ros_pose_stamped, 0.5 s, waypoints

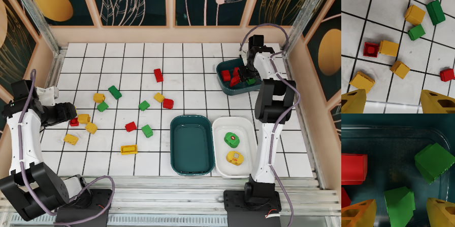R 544 -369 42, 32 -18 -93, 24 -93 27, 49. L 265 374 170, 46 -13 -88, 21 -94 25, 53. Camera -163 -23 964, 48 2 -88, 1 -100 -1
right_pose: {position: {x: 0.5441, y: -0.3688, z: 0.0419}, orientation: {x: 0.972, y: 0.140, z: 0.147, w: 0.115}}
right_gripper: {position: 0.0493}
left_pose: {position: {x: 0.2648, y: 0.3736, z: 0.1695}, orientation: {x: 0.960, y: 0.133, z: 0.225, w: 0.100}}
left_gripper: {position: 0.0531}

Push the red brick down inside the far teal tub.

right_pose: {position: {x: 0.5331, y: -0.3635, z: 0.1431}, orientation: {x: 0.970, y: 0.139, z: 0.160, w: 0.117}}
right_gripper: {position: 0.0499}
left_pose: {position: {x: 0.2649, y: 0.3737, z: 0.1697}, orientation: {x: 0.960, y: 0.132, z: 0.225, w: 0.099}}
left_gripper: {position: 0.0541}
